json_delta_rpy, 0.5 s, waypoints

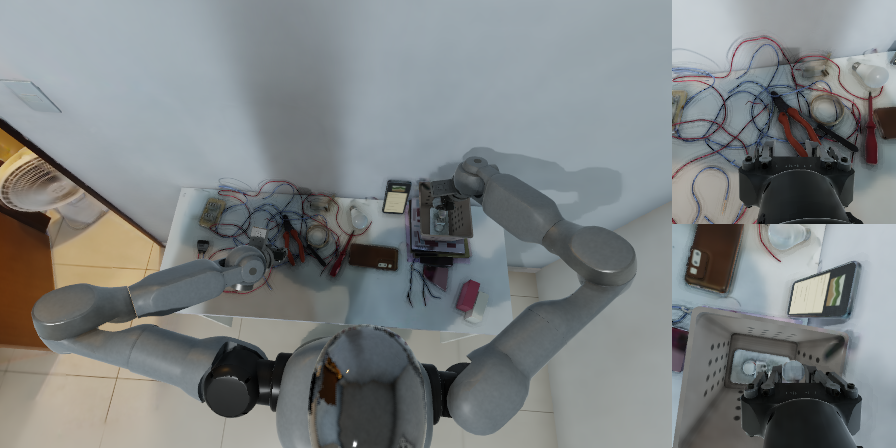R 572 -261 132, 22 8 -97, 96 19 23, 32. L 380 248 127, 46 -9 -88, -17 -99 1, 47. Camera 26 38 1255, 37 2 -93, 7 -100 0

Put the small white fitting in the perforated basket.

{"right": {"position": {"x": 5.6, "y": 3.4, "z": -50.4}, "rotation": {"roll": -0.1, "pitch": 0.1, "yaw": 0.0}, "grip": 0.18}, "left": {"position": {"x": -0.1, "y": -0.1, "z": 0.0}, "rotation": {"roll": 0.0, "pitch": -0.1, "yaw": 0.0}, "grip": 0.47}}
